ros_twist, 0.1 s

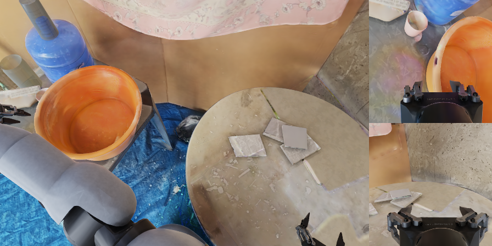R 427 -221 138, 96 14 -24, 14 -99 -2, 102. L -28 816 177, 50 -2 -86, 76 -47 45, 60. Camera 59 57 960, 35 32 -88, 68 -74 0

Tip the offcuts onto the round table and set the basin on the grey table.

right_twist: {linear: {x: 0.000, y: 0.000, z: 0.000}, angular: {x: 0.00, y: 0.00, z: 0.00}}
right_gripper: {position: 0.102}
left_twist: {linear: {x: -0.012, y: 0.008, z: 0.021}, angular: {x: 0.00, y: 0.00, z: 0.00}}
left_gripper: {position: 0.062}
